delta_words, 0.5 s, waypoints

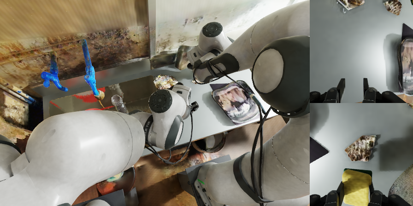R 273 781 525, 20 96 18, -88 9 47, 41. L 152 732 241, 39 90 20, 83 -44 36, 34. Camera 1135, 0 93 37, 100 0 0

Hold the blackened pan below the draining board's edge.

R right 6 down 2 away 9 ccw 1 close 40 L right 145 down 18 away 19 tipaway 3 ccw 8 tipright 8 close 8
